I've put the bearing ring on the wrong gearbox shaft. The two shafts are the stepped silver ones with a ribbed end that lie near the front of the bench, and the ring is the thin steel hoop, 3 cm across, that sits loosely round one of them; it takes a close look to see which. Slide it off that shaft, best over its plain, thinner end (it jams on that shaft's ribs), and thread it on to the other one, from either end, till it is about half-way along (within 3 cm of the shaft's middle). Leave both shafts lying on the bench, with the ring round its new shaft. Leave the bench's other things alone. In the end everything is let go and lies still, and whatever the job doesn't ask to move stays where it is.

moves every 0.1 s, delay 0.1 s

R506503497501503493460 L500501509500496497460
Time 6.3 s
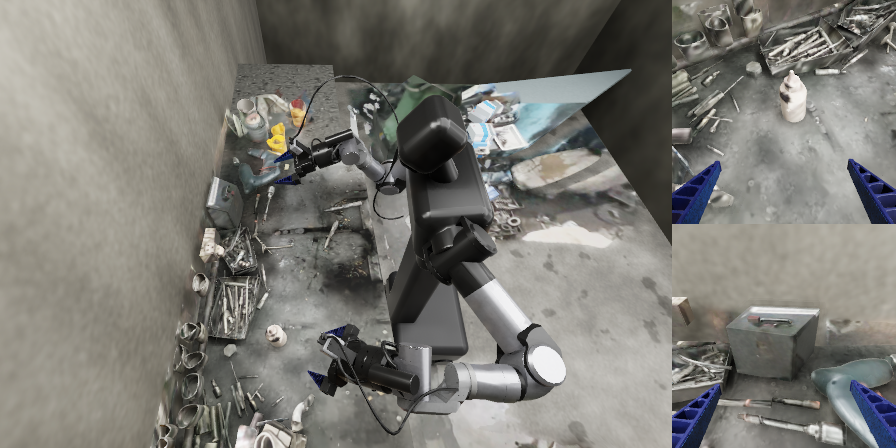C555 R445717455404526486485498599104e557739470 L492720297426559532540500592103e608683280

R513506493502505485460 L501502518500492493460
R519503485501507479460e455476504 L502502533499489490462
R524506484501509473473e444464503 L502504540500486487481
R526507483502509471486 L503505548501486486492
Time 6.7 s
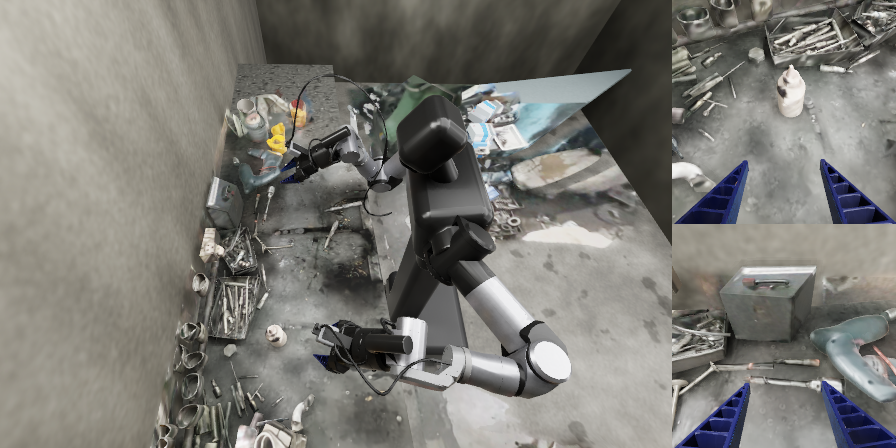C555 R454722452417556498496499600048e544728475 L492721306429568520522494597053e602673279

R528511482501510470500 L504505548502485485500
R537523493502516466500e457374566 L504505549502484485500e440467495
R543529500502523463500e464388530 L502505549503485486500e432466501
R537524507500533470500e472414503 L502504547504486487500
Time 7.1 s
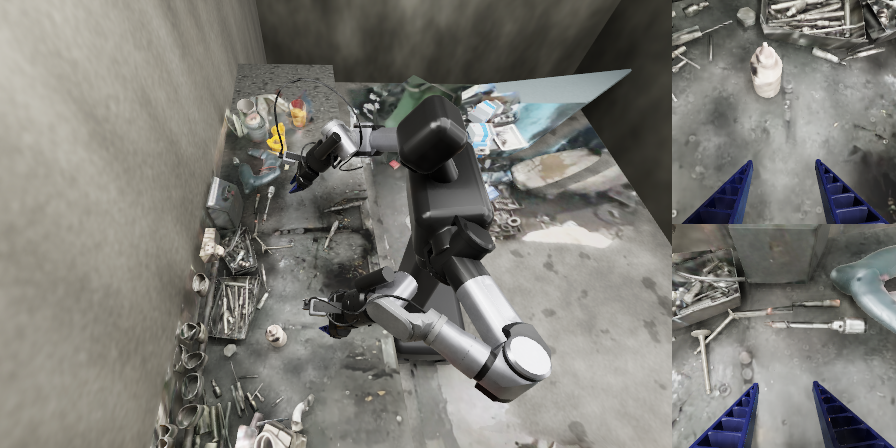C555 R466729441444583503509502600045e527700487 L493724325442581508495486599052e582660278

R524513504500535482500e480446486 L502504543505486488500
R518512496498531488500 L501505542506486488500
R518513492495530489500 L501505542507486489500
R519515491493530490500 L500505541508486489500
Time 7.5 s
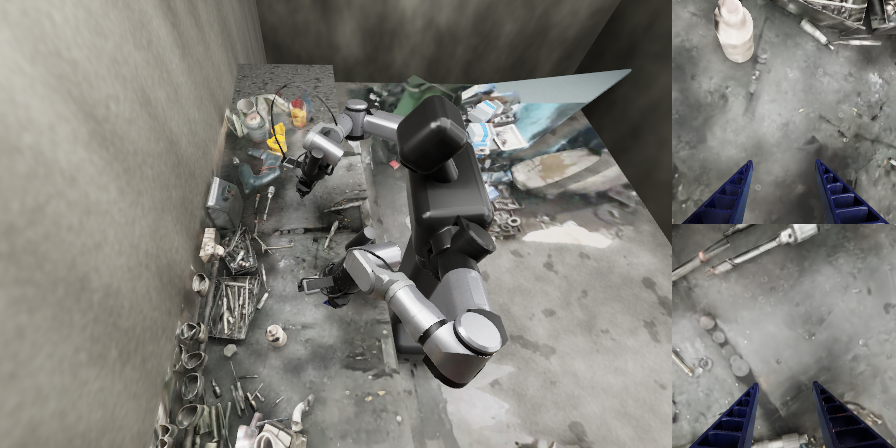C555 R476735441472594520556499583045e520682485 L494726343456590506470480593052e559649284

R519515491492530491500 L500505541509487490500
R521517489491530491500 L499506542510487491500
R522519489490530492500e503503506 L501507542510487491500
R523520489489530494500e507503514 L501508542511487492500
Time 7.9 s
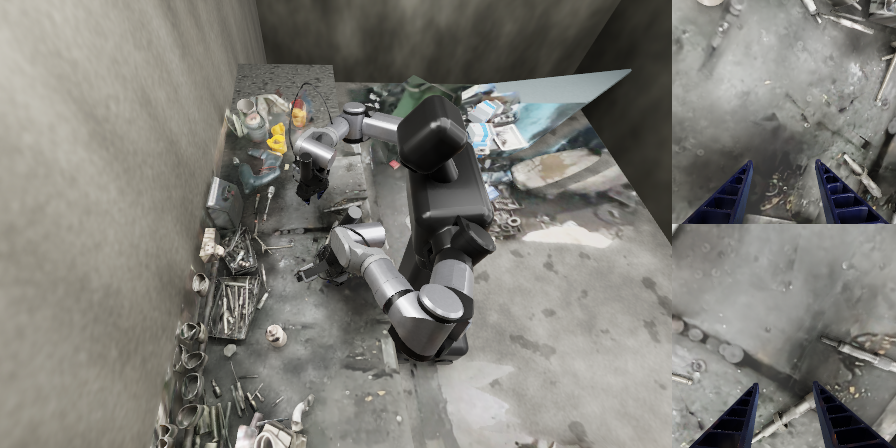C555 R483741437490598516583499555045e519683483 L494729358467594511452473583052e546644293

R522519492489530495500 L500509542512487493500
R524521490488529496500 L501510541512488493500
R524521489487530498500 L501510542512488493500
R524520489487529499500e523506530 L501511542513488495500
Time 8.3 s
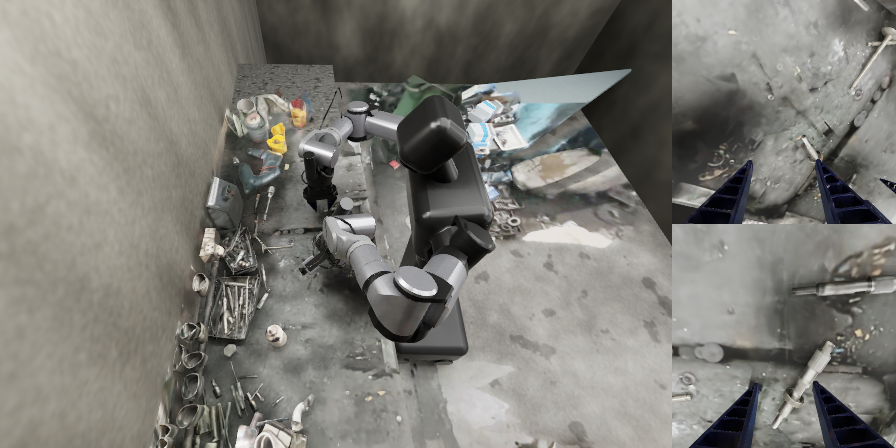C555 R493750432500600499600500507045e525687492 L494733378474594523432465564052e535644302

R524519489487529500500e526505531 L501512541513489496500
R521516493491523501500 L502512532510492497500
R518514494493517501500 L502510524507494498500
R510508495495511502500 L502507516505496498500
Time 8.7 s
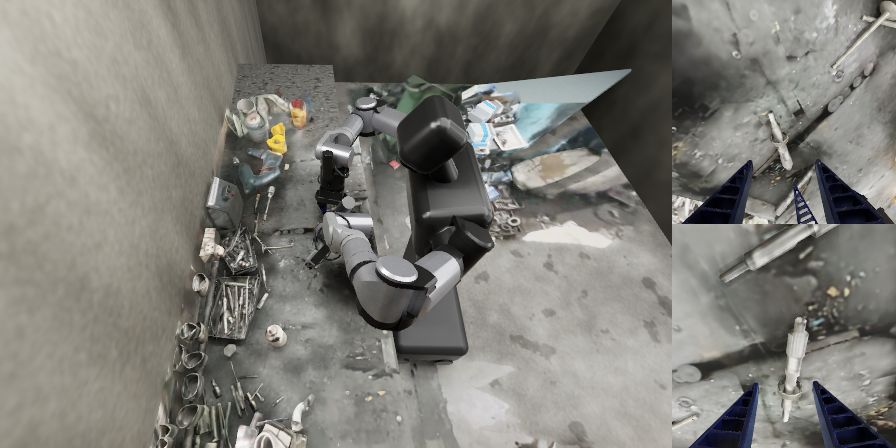C555 R500755428496599486597500474045e533690500 L494737391474590533423459549052e530646307

R508506498497507501500 L502505510503498499500
R504503499498504500500 L500503504
R502502500 L502502501
L502501500
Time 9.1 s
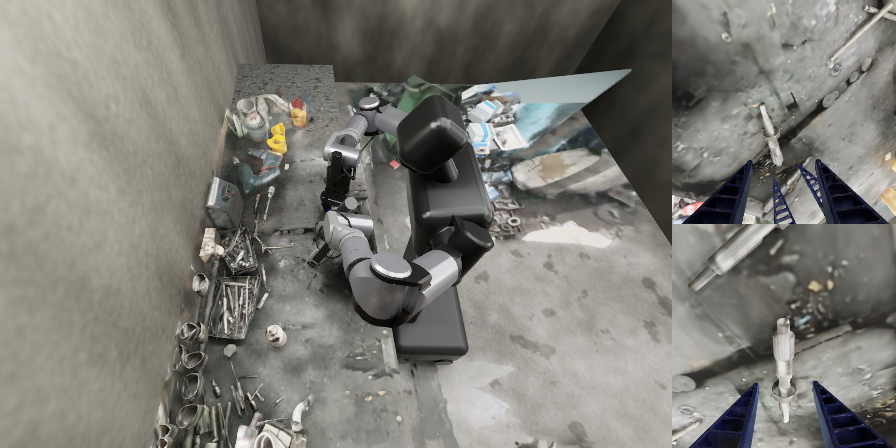C555 R502757427493598482594500465045e536691503 L494738394473589536421458545052e528647309

hold
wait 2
R500510500
R499520500
R502525500
